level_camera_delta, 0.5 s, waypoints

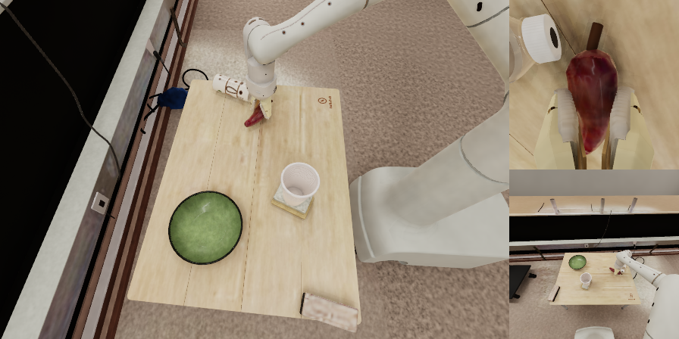R 20 671 581, -1 100 0, 82 1 -57, 47. Camera 703, 0 89 46, 100 0 0

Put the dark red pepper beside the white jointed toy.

R500512500500500500456
